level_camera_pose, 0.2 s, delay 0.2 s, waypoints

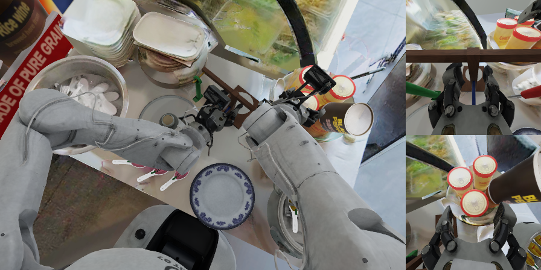R 296 673 285, 62 58 53, 65 0 -76, 97. L 93 728 314, 65 21 73, 74 0 -67, 45. Camera 891, 0 96 27, 100 0 0
R574668321562558553565500424097 L523682329565521573574500433045

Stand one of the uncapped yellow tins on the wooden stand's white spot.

R574668321563557552563500423098 L524682328566520573574499433000
